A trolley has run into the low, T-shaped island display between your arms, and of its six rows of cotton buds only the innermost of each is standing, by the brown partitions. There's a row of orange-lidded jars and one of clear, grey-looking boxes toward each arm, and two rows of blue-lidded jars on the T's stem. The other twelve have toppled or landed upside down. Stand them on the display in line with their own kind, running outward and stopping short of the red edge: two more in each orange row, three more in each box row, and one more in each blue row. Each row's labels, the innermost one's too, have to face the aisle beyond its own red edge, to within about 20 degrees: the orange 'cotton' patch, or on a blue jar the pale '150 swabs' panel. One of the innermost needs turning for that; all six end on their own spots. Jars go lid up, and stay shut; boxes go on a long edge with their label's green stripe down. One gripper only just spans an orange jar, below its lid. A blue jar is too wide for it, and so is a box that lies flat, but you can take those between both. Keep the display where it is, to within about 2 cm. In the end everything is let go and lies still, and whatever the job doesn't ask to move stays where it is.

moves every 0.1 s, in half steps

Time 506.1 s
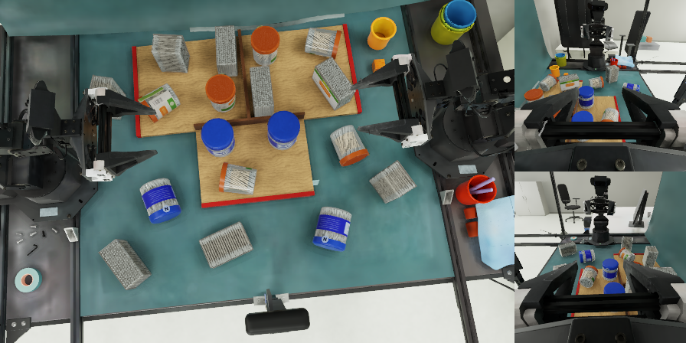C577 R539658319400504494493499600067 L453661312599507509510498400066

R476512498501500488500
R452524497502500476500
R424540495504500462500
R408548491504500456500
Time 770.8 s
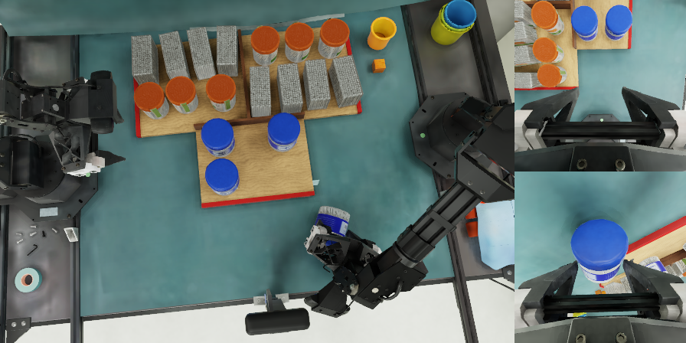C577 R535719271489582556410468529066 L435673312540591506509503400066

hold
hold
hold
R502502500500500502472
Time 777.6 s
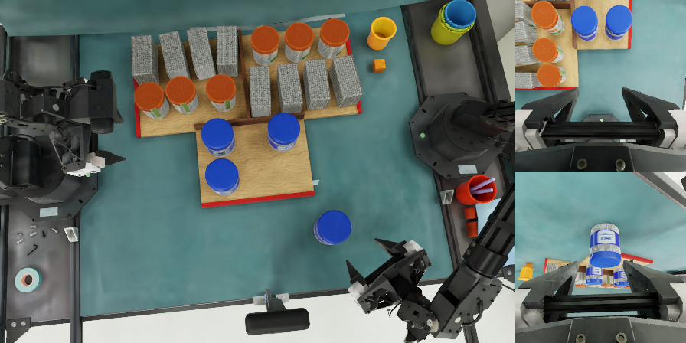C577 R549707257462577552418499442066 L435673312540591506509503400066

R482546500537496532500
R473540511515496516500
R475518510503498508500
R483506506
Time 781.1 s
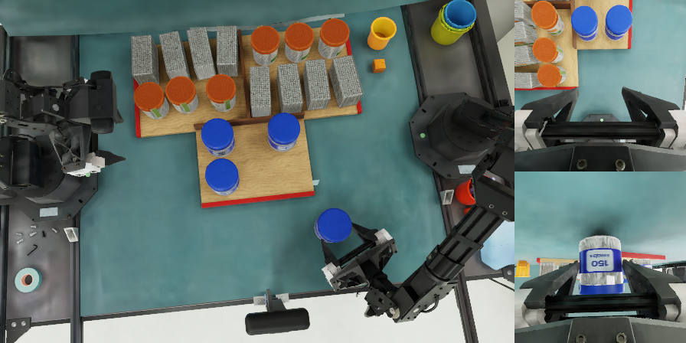C577 R539719268459566563415498447064 L435673312540591506509503400066

R465384525491514505490
R442382555493522505490
R428386575493526505490
R421400589493528505490
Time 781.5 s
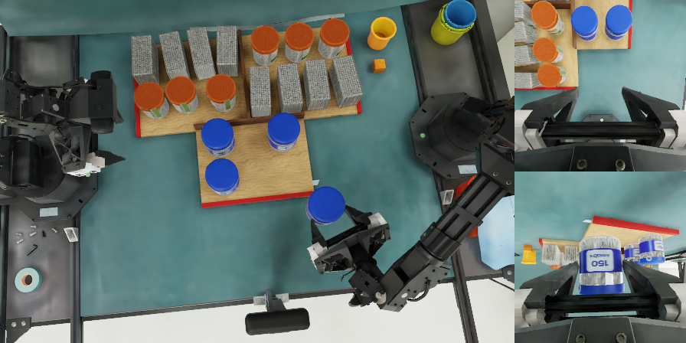C577 R530702278468567566409498458064 L435673312540591506509503400066

R416408594493528505490
R412438598495530506490
R412464598497532506490
R441522567500522504490
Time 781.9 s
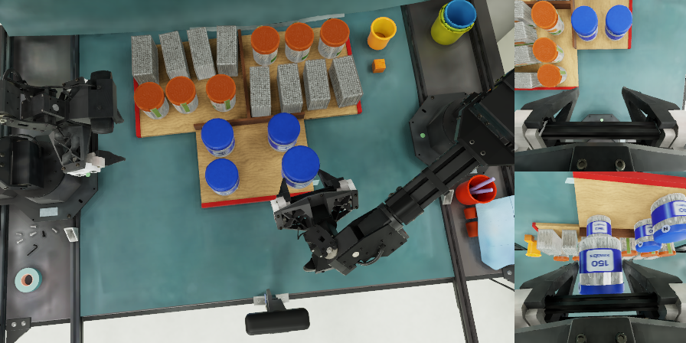C577 R516695296481568571403497476064 L435673312540591506509503400066

R468574535500512502490
R488598503
R494602495
R496582496
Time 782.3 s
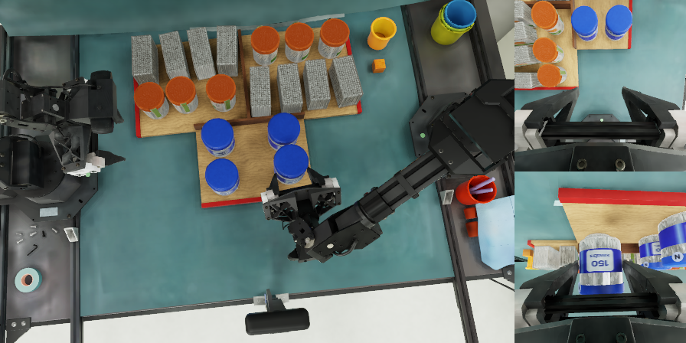C577 R514711298483568571402497480064 L435673312540591506509503400066

R496566496
R494546497
R494532495
R494518497
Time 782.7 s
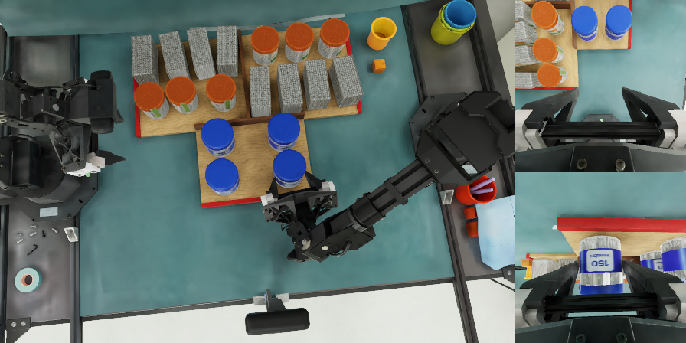C577 R514719298483568571402497480064 L435673312540591506509503400066

R494506497
R496502500
R496502496
R496502498
R496502498
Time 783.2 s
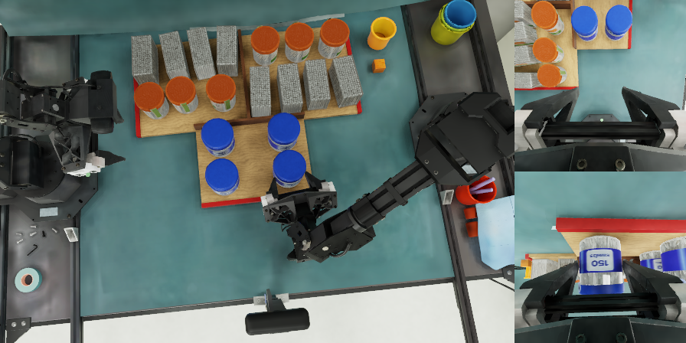C577 R514720298483568571402497479064 L435673312540591506509503400066

R496502498
hold
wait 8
R498502498500500500514
hold
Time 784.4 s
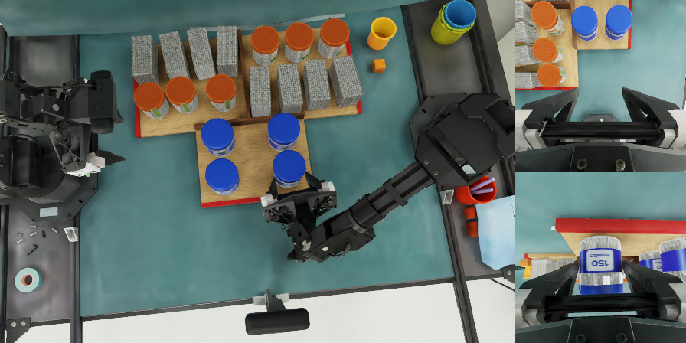C577 R514720298482568571402497479065 L435673312540591506509503400066

hold
R498494498
R498494500
R500494498
R500480478
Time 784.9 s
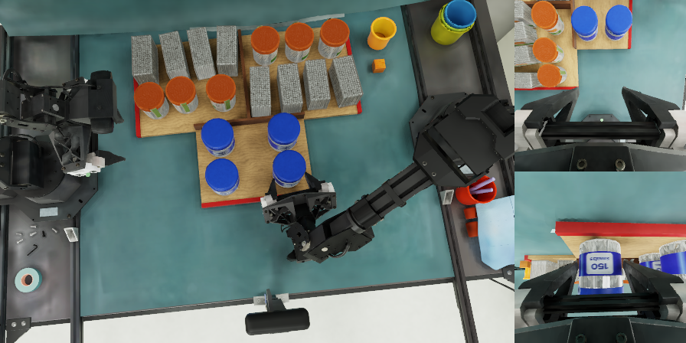C577 R514720298483568571402497479066 L435673312540591506509503400066

R501466454498502502500
R506442440491500505500
R510426439487496505500
R527398473471500507500
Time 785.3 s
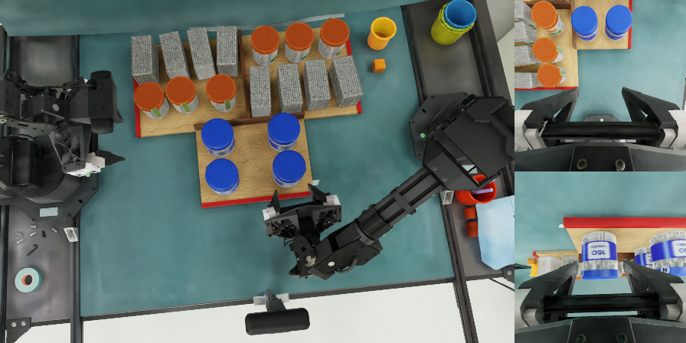C577 R515712289482571568402495480066 L435673312540591506509503400066

R544376504455506510500
R560376544443512512482
R571388571439518512482
R580410590436524514489
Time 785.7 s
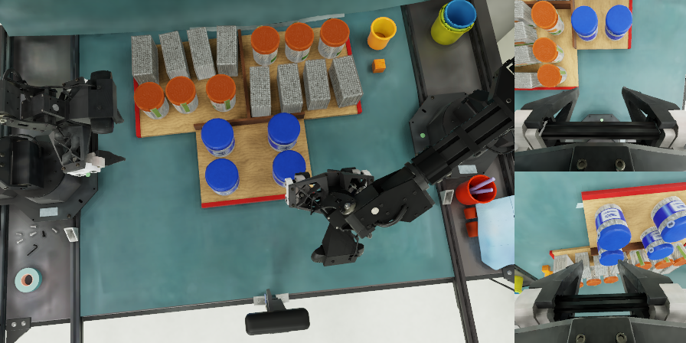C577 R525689296481589542402483492049 L435673312540591506509503400066

R587426599436528518500
R590450603438536522500
R592464606439544526500
R588484605447554529500
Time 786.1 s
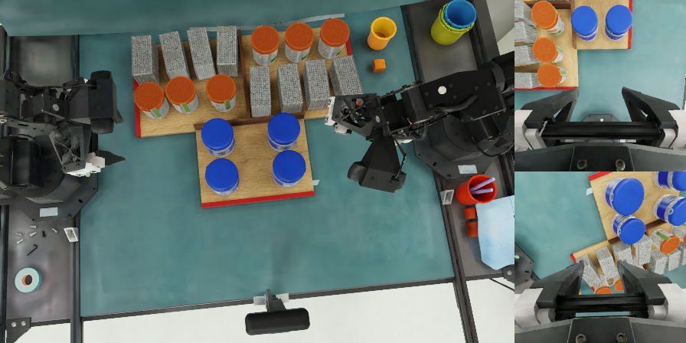C577 R540677317473595513407471523048 L435673312540591506509503400066

R582498603451560531500
R577520600459568532500
R575534600463578530500
R567550597465584527500
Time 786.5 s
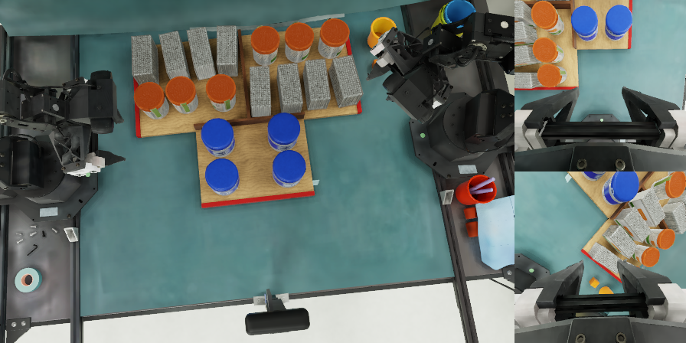C577 R555678337457590505434464566048 L435673312540591506509503400066

R563564595468586523500
R554586586463584512500
R548602579457582504500
R529608557452564495500
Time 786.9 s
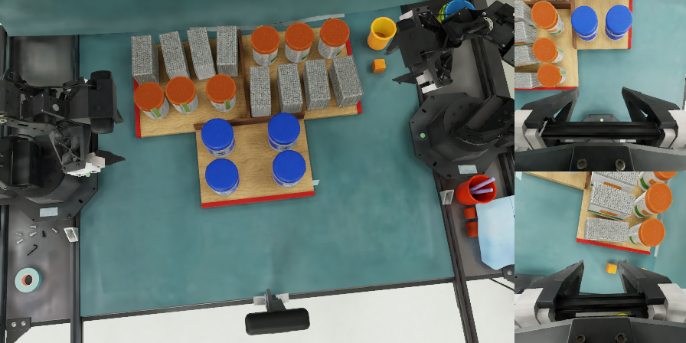C577 R565691354454588510478478595048 L435673312540591506509503400066

R513612535449546489500
R495592512465524492500
R488574499480512496500
R488546495490504499500
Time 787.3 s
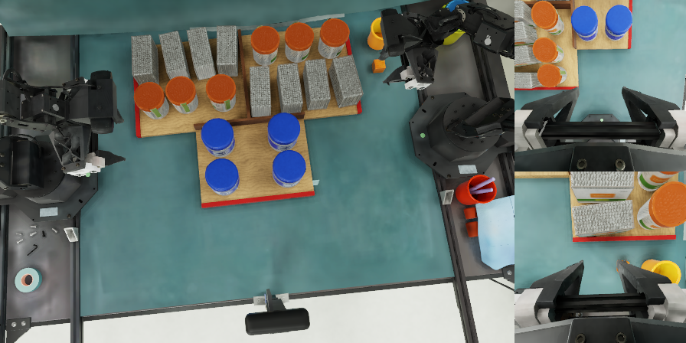C577 R564704358458591502493495600048 L435673312540591506509503400066

R493526493494500499500
R497516492
R499512492
R499514492494500497500
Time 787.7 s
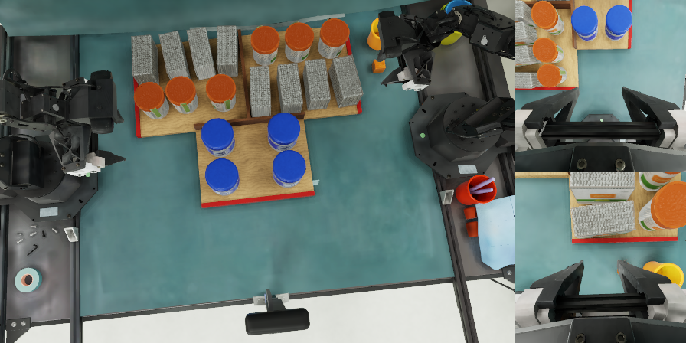C577 R564705358458591501492495600048 L435673312540591506509503400066

R499512492494500497500
R499510494
R500506496
hold
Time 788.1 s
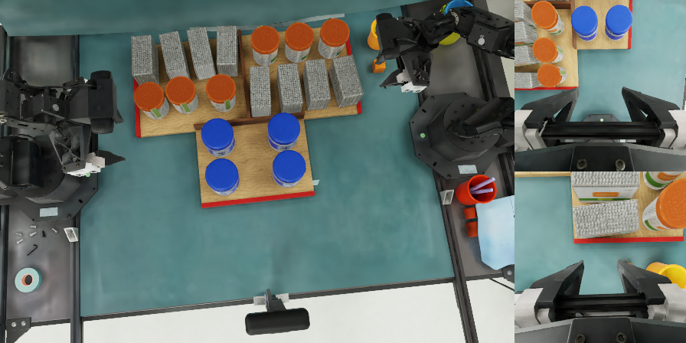C577 R564707357459591499492497600048 L435673312540591506509503400066

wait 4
R496510500
R492522499
R484538498
R482548498
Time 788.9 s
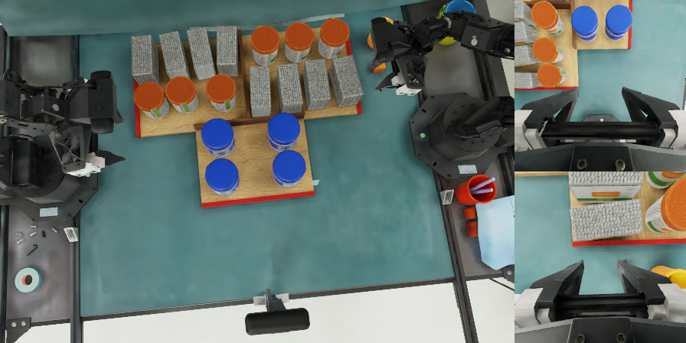C577 R562711357459591499492497600048 L435673312540591506509503400066

R478548496
R478542498
R482532498
R486524501
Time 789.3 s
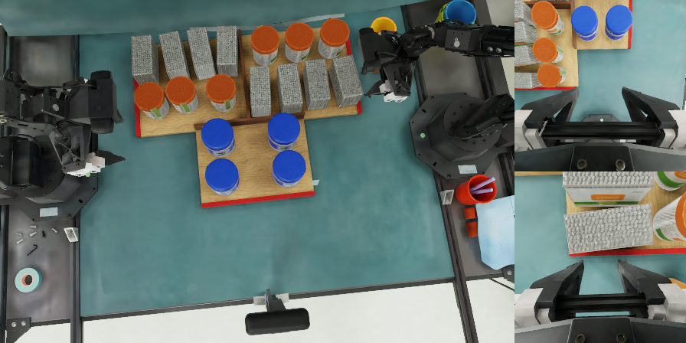C577 R558718357458591499492498600048 L435673312540591506509503400066

R484514502
R479508506502500502500
R477502506
R475496508
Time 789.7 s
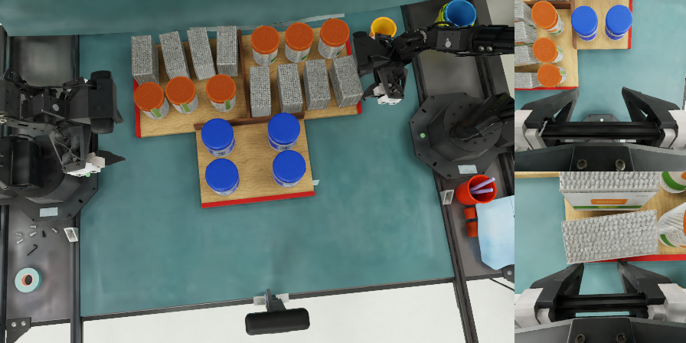C577 R555721356459591499492498600048 L435673312540591506509503400066

R478496502
R482498498502500500500
R486498501
R491496505
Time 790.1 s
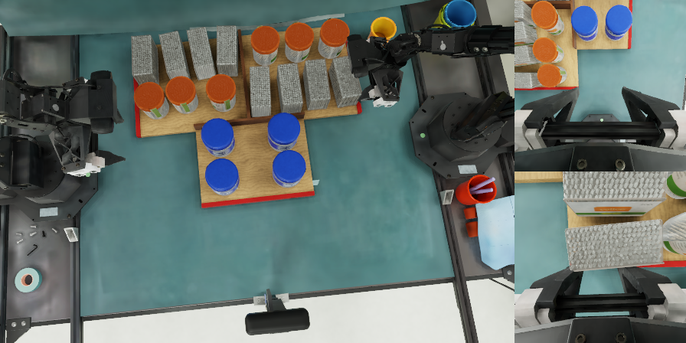C577 R553721355459591498492498600048 L435673312540591506509503400066

R493494507
R493492507
R493492507
R493492507
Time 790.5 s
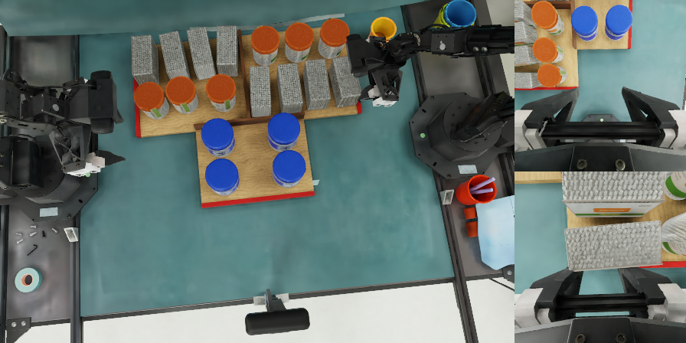C577 R553721355459591499492498600048 L435673312540591506509503400066

R497494506
R497496506
R498496504
R500496504
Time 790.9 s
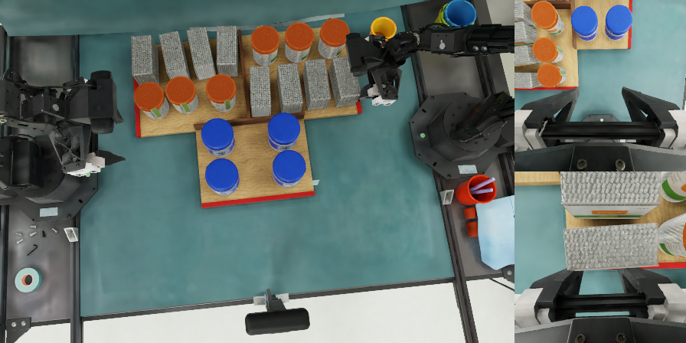C577 R552721356459591499492497600048 L435673312540591506509503400066

R500500502
R500500500
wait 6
R514478501
R528454505502500502500
R544422506502504504500
R554404507502508504500
